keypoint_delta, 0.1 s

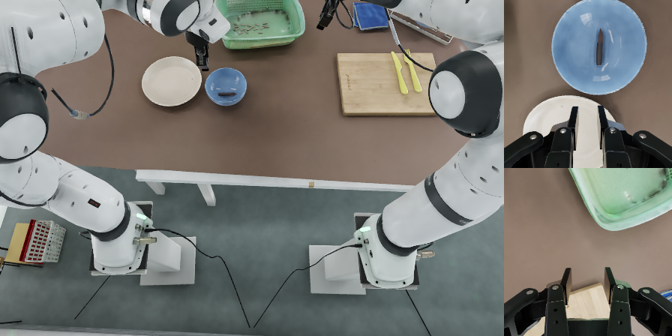R 211 745 768, -14 99 10, 30 -5 95, 41. L -140 780 636, -2 100 1, 6 1 -100, 22. Camera 923, 0 93 37, 100 0 0

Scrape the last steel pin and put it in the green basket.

R500500501500500504498501495 L448486487503500493504501502
